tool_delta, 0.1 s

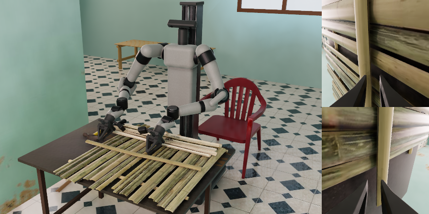R -320 786 1666, -35 66 -67, -31 -75 -58, 17. L -61 790 1529, -46 66 -60, 31 75 59, 17. Camera 831, 0 34 94, 100 0 0

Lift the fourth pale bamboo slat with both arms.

R497488489509500501499 L500506487493501499499
